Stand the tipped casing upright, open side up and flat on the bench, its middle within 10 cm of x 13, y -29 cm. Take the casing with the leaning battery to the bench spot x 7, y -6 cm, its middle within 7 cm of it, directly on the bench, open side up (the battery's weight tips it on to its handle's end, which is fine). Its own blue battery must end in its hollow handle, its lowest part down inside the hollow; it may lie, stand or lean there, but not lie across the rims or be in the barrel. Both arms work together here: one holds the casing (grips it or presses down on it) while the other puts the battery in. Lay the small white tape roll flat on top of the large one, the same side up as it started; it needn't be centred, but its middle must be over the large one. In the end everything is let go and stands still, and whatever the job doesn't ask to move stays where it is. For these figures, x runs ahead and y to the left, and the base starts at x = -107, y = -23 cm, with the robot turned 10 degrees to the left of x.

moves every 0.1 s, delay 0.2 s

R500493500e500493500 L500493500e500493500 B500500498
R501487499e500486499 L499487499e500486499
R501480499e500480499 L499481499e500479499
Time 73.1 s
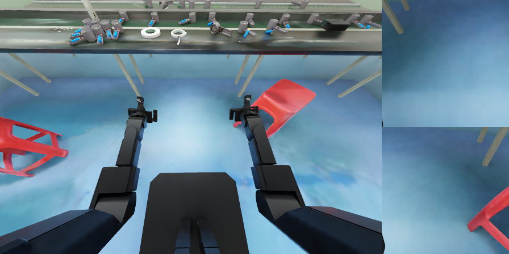C561 R575629353507552585599484502099e583607235 L435631349487554583599516505099e433607232

R500475499e500474499 L499475499e500474500
R500470499e500469499 L500470499e500469499
R500467499e500466499 L500466499e500465500
R499463499e499462499 L499463500e500462500
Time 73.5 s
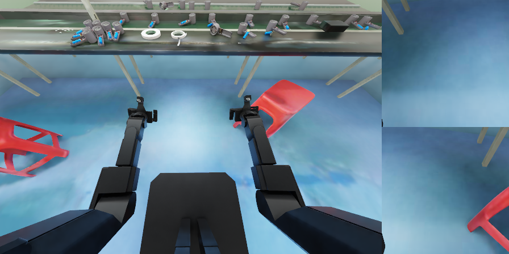C561 R575629353507552585599484502099e583607235 L435631349487555583599516505099e433607232

R499459500e499458499 L499459500e500458499
R500458500e499454499 L499459500e501454499
R501458500e499450499 L498459500e501450499
R502457501e498446499 L498460500e501446499
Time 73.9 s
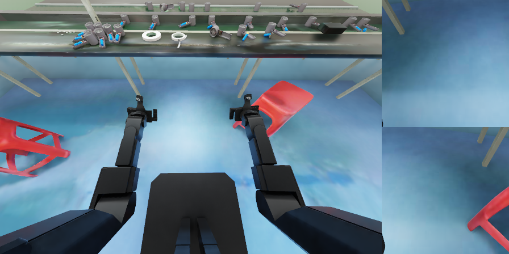C561 R574627353506553585599485502099e584607235 L435629349487555582599515505099e433607232

R502457501e497443499 L498459501e502442499
R502457501e496439499 L499459501e504439499
R502456501e495435498 L499458502e505435499
R502463502e494439498 L498464502e506439499
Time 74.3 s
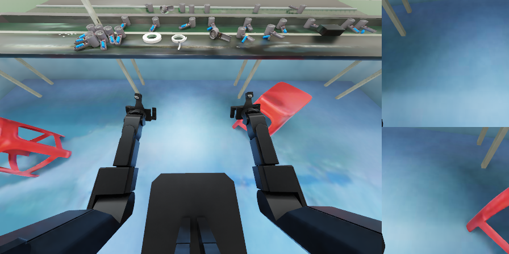C561 R574623353506553585599485502099e584606236 L435626348487556582599516505099e432607232

R501470502e492442497 L498470503e507442498
R501470500e491439497 L497469501e508438498
R502474499e492442496 L498471501e508441498
R502470500e491438496 L498467502e508437498
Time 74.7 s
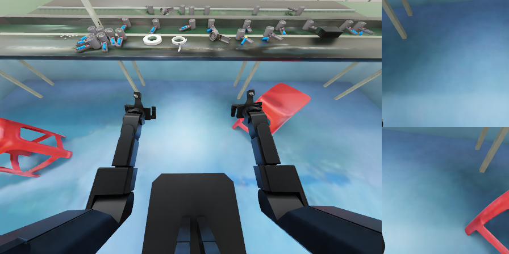C561 R575621353506552585599485502099e585606236 L435624348487555583599515505099e432607232

R501473500e491441497 L497471501e508440498
R502468500e491437497 L498466502e508436498
R501471500e491440496 L497470501e508439498
R501474501e491443496 L498472502e508442498
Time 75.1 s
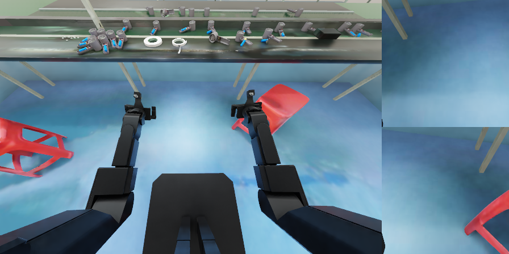C561 R575621353507552585599485502099e585606236 L435624348487555582599515505099e432607232

R502470500e491439496 L498469501e508438498
R502474499e491442496 L497472501e508441498
R502469500e491438496 L498468502e508437498
R502473500e491441497 L497471501e508440498
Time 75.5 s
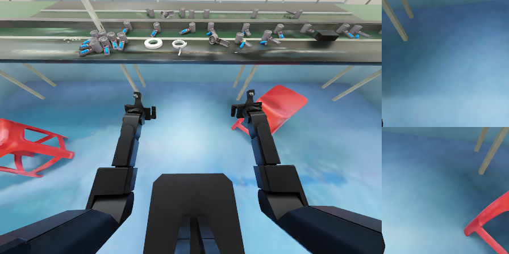C561 R575621353506552585599485502099e585606236 L435623348487555583599515505099e432607232

R502468500e491437496 L498467502e508436498
R502471500e491440496 L497470501e508439498
R502474501e491443497 L498473502e508442498
R502470500e491439497 L497469502e508438498
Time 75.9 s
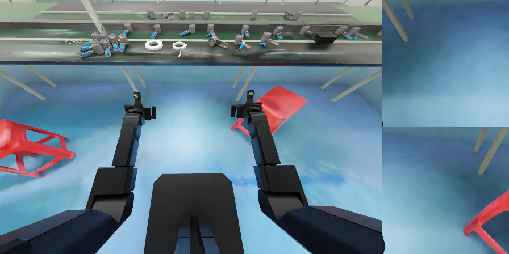C561 R575621353507552585599485502099e585606236 L435624348487555582599515505099e432607232

R502474499e491442497 L498472501e508441498
R502474500e491442497 L498471502e508441498
R502477500e491445496 L498475501e508444498
R502480499e491448497 L498477501e508447498
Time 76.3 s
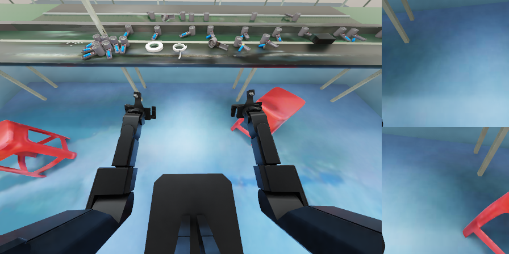C561 R575621353506552585599485502099e585606236 L435623349487555583599515505099e432607232

R502483499e492451497 L498480501e508450498
R501485498e492454497 L498483500e508453498
R502486498e492456497 L499483499e507456498
R501486498e493459497 L499483499e507459498
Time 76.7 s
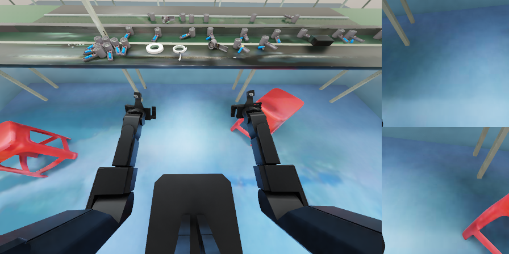C561 R575622354506551586599485502099e585606236 L435624349488554583599516505099e432607232

R500485499e493462498 L499484499e507462498
R499484499e493465498 L500485499e507465498
R498485499e493468498 L500484499e505467499
R499485499e494471498 L500483500e504470499
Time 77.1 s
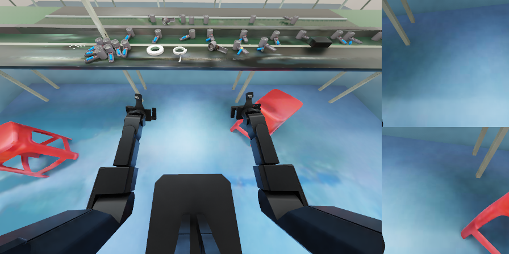C561 R575625354507552585599484502099e585606236 L435627349487554583599516505099e432607232

R501485498e496473498 L500483500e503473499
R501485498e498476498 L501484500e503476499
R500485499e498478498 L501483500e502478500
R500484500e498481499 L500484500e501481499
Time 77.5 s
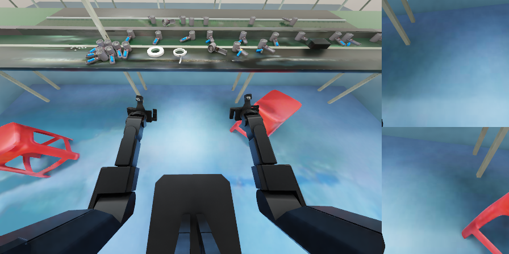C561 R575628353507552585599484502099e584607236 L435630349487555583599516505099e433607232

R500485500e499484500 L499486500e500484500
R500488501e499487500 L499489500e500487500
R499490501e499490500 L500492500e500490500
R499494500 L500494500
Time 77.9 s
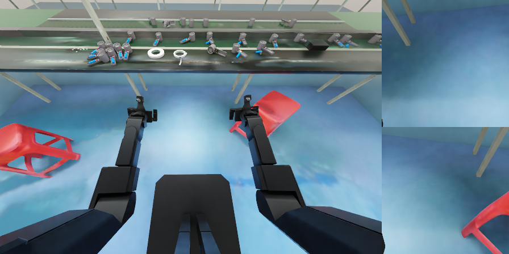C561 R575629353507552585599484502099e584607235 L435630349487555583599516505099e433607232

R499495501 L500496500
R499497501 L500498500
R499497501
R499497501
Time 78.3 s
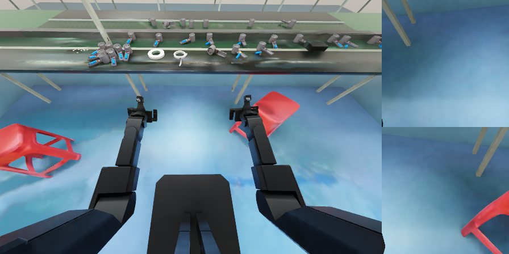C561 R575629353507553585599484502099e584607235 L435630349487555583599516505099e433607232

R499497501
R499497501
R499498501
R499498501
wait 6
R494495497498496499500 L499498499
R488491494496492499500 L499497498499500500500
R483484489495487497500 L499496496498500500500
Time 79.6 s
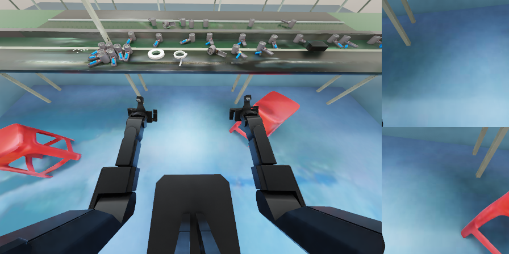C561 R575629353506553585599484503099e584607235 L435631349487555583599516505099e433607232

R480481486493484496500 L498493496
R483478485493484495500 L497491496500500500500
R481477487494483495500 L495491495498500499500
R478477488494482495500 L493489494498500499495
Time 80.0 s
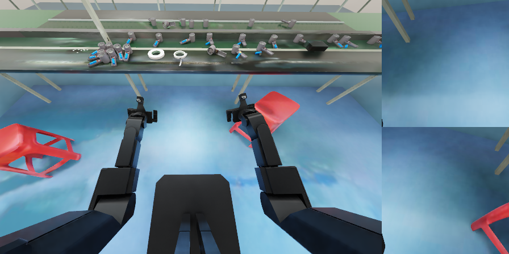C561 R565625348492562578596484523099e588605235 L435631347488557581599516504099e433607231

R480476489494483495500 L491487494499499500495
R480473491495483495500 L493488493499499500495
R480474490494483495500 L494488492498500500500
R480476489494483495500 L493486491498500499500
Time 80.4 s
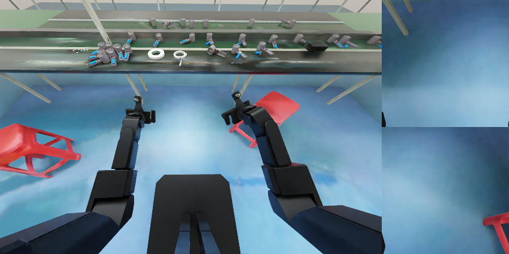C561 R554618340477572566586484548099e594603238 L435629344488561578599514504095e432607229

R480476490494483495500 L491485491498499500500
R480478489494483495500 L491485491498499500494
R480478490494483495500 L493484490498500499494
R481480489494483495500e522476533 L491484488497500499494
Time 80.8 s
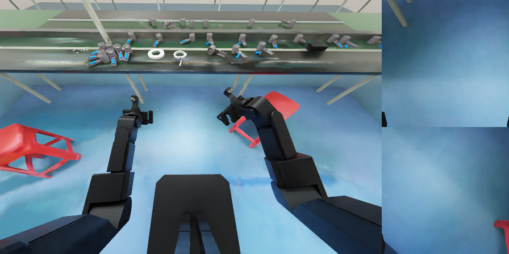C561 R544611334466580549571488570099e597599247 L433626340489566575599512503092e431607227

R482481492495483494500e525471537 L491483488497500499500
R488486492496482490500 L491482488497499500494
R484487493497483492500 L491482488497499500500
R483491493497483492500e512470536 L492482488497500499494
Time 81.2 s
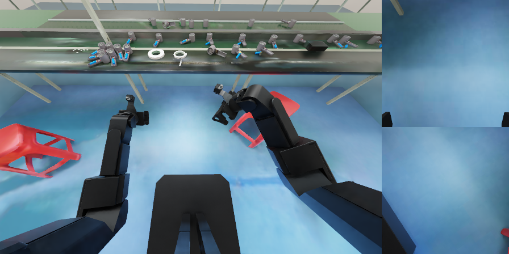C561 R533603328460586532550491586099e602592260 L432622335491571570599510503084e428606225

R484493495498483491500e517460541 L491482487496500499500
R494496498500483487500 L491482487496500499495
R495498500500484488500 L492482488497500500500
R491500499499484489500e503462536 L491483488497499500495
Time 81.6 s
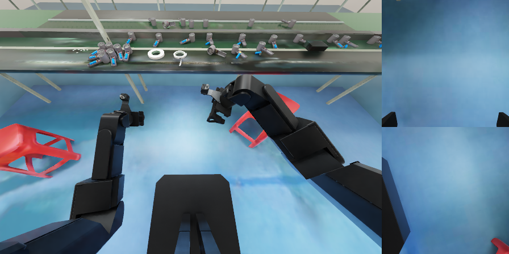C561 R524598324462590520524489596099e604581274 L430618329493577563600507502077e426605223

R493499502501485488500e501459536 L492483488497499499500
R498499504502485487500 L492483487497500499494
R497502503502486488500 L491483487497500500500e480491497
R493503503502486489500 L491484488497499500495e478489498
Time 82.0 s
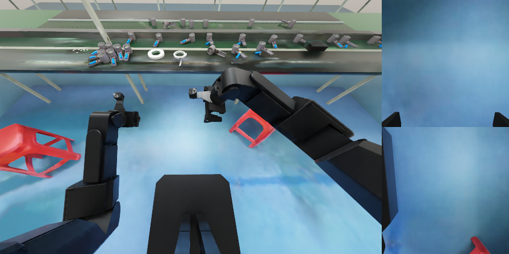C561 R517597322469594514500486599099e603570287 L429614324495581558600505502071e424604222

R488500502502484490500e485467529 L493484489497501501500
R489499504504485490500e484466528 L498486490497501499500
R492500505505485489500 L497487490497500499500
R490502503503485489500 L494488492498500500495e474485499
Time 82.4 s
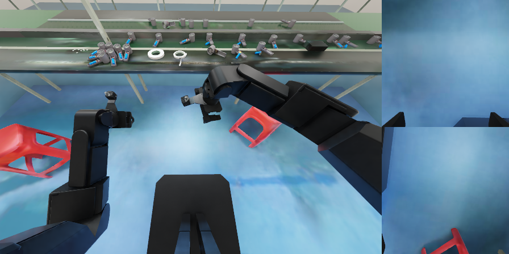C561 R514597322482597512472483594099e597558298 L426609318497586552600503502065e417601221

R488502503503485489500e476469522 L493487492498500500495e468480499
R490500506504486490500e477462523 L494490490497502503495
R494498508506485489500 L499490493498501500500
R492500506505485489495 L502493493e470477501
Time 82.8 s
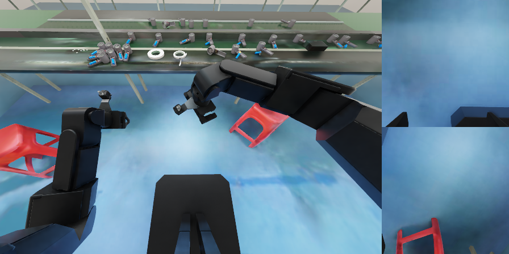C561 R508597321491598515448483584099e588548306 L423606314497588548600501503059e408596221

R489503503504486489495e470471515 L494491494498502503500
R489501505505486490500e469464515 L499493494
R493495511507485489500 L501494495499501500500e481482502
R493498507505487490500 L501494495e477478503
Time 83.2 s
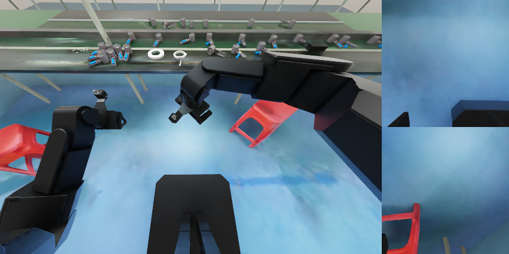C561 R504598320498598518430486570094e579539312 L422604311498589545600501503058e400590220

R492502505504488490500e470474507 L496493496499502503500
R496501504503494494500e480477505 L501496498
R502494511504499497500 L503498499e495494502
R505498507 L503498500e495494502
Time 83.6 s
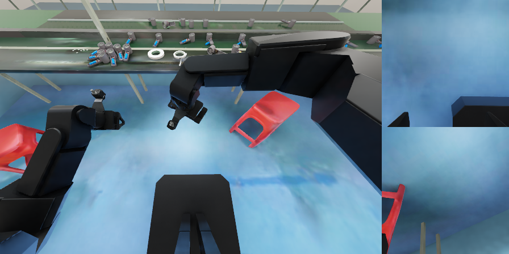C561 R500598320505597525415491551094e567530315 L422602310498590543600501503058e394584221

R505500505 L501497499
R505501505 L501497500
R505501505 L501497500
R504500504 L500498500
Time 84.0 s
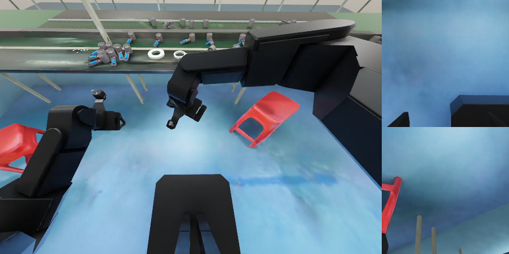C561 R499597321507596529413492549094e565526316 L422602309499591542600500503058e393583221

R504500503 L500498500
R503500502
R503500502
R502500501
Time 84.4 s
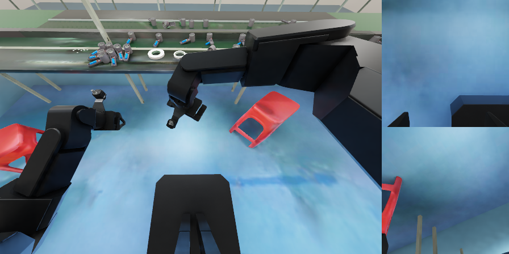C561 R499597322507595529413492549094e565526316 L423602309499590543600500502058e392583221

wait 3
B505499499
B509497500
B514496500
B518495500
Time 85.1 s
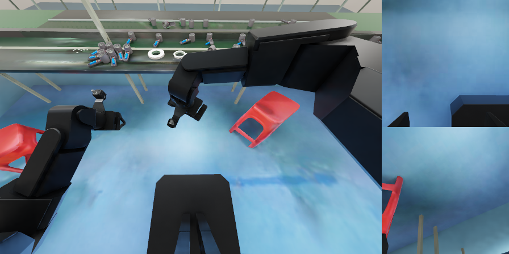C561 R500597323508595529414492550094e565526316 L423602309499590543600500502058e392583221

B520494500
B520494500
B520494500
B520494500
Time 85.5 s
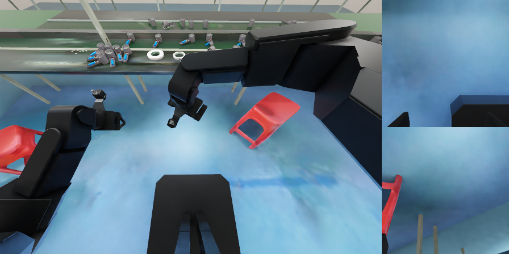C561 R500597322508596529414492550094e565526316 L423602309499590543600500502058e392583221

B520494500
B520495500
B519495500
B519495500
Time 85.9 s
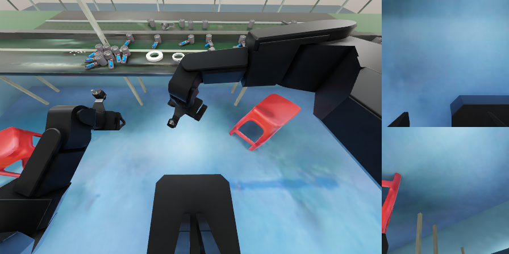C561 R500597322508596529414492550094e565526316 L423602309499590543600500502058e392583221

B519494500
B519494500
B520494500
B520494500
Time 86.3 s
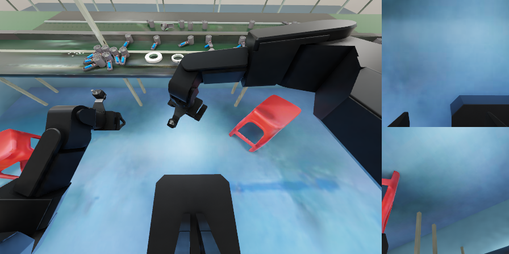C561 R500597322508596529414492550094e565526316 L423602309499590543600500502058e392583221

B520494499
B520494500
B520494500
B520495500
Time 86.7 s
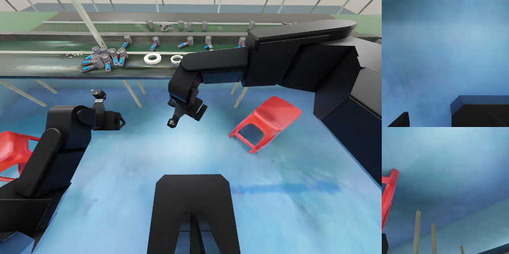C561 R500597322508596529414492550094e565526316 L423602309499590543600500502058e392583221

B520495500
B519495500
B519494500
B519494500
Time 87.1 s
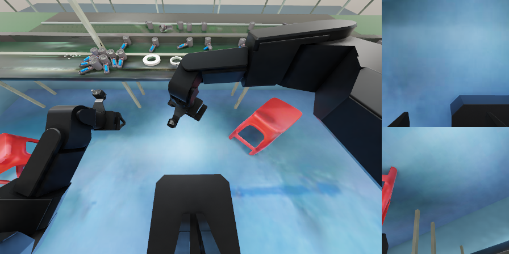C561 R500597322508596529414492550094e565526316 L423602309499590543600500502058e392583221

B519494500
B520494500
B520494500
B520494500
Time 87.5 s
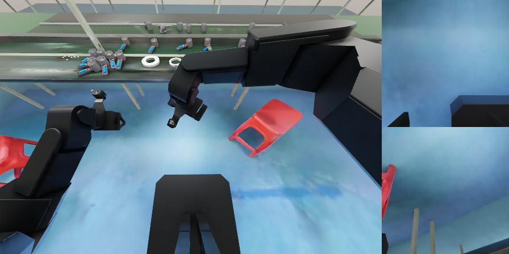C561 R500597322508596529414492550094e565526316 L423602309499590543600500502058e392583221

B520494500
B520494500
B520495500
B519495500
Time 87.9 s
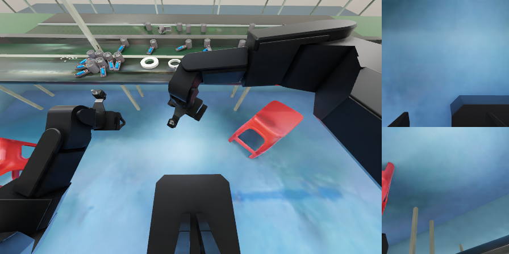C561 R500597322508596529414492550094e565526316 L423602309499590543600500502058e392583221

B519495500
B519494500
B519494500
B520494500
